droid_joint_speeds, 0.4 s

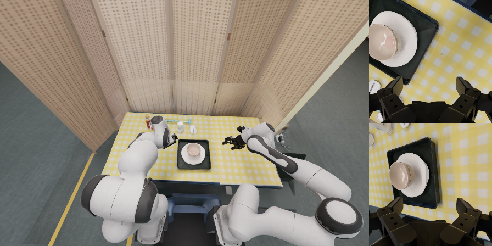R joints 64 -58 -81 -146 -31 126 -26, 423 -271 222, 7 53 -84, -12 -83 -54, 85. L joints 2 -20 -12 -153 -17 139 108, 414 160 227, 9 -14 -99, -49 86 -17, 85. Camera -119 53 1151, 63 0 -78, 3 -100 2

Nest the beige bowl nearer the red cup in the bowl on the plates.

[0.00, 0.00, 0.00, 0.00, 0.00, 0.00, 0.00, 0.00, 0.01, -0.01, 0.01, 0.00, 0.00, -0.02, 0.02, 0.00]
